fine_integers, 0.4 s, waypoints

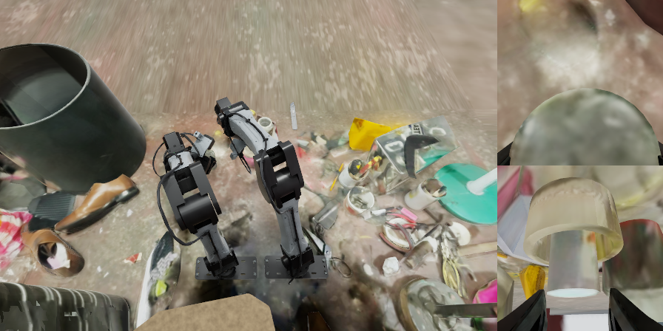R 423 -18 150, 33 -55 -77, 87 50 1, 43. L 392 199 64, 55 -31 -77, -49 -87 0, 64. Camera -123 26 923, 49 1 -87, -1 -100 -2
42309,-1800,15020,12539,21670,-4389,4309,39232,19887,6410,27120,-7184,9749,6393

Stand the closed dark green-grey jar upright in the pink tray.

40551,-2586,19047,12445,21774,-4595,4225,39307,19264,11995,27118,-7153,9676,4837
